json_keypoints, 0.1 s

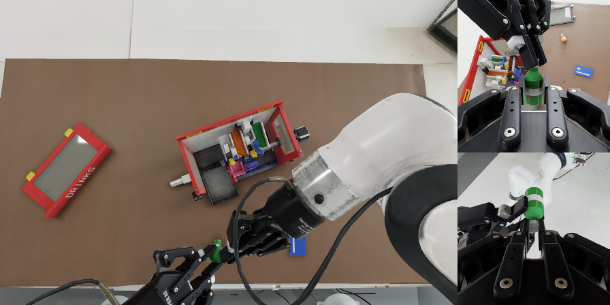R 343 10 454, -58 69 -45, -36 -70 -61, 13. L 334 40 435, 41 -61 -68, -90 -38 -21, 26. Camera 451 20 890, 14 -2 -99, 0 -100 2
{"right": {"points": [412.1, -72.5, 507.6, 349.0, 21.3, 464.2, 337.2, -1.8, 444.0]}, "left": {"points": [284.2, 113.0, 516.8, 313.4, 31.5, 430.6, 354.4, 48.8, 440.1]}}

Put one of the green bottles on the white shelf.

{"right": {"points": [411.9, -72.6, 507.8, 346.4, 16.6, 460.3, 339.0, 2.3, 447.8]}, "left": {"points": [283.9, 112.7, 516.8, 303.7, 27.2, 428.4, 363.4, 52.4, 442.3]}}
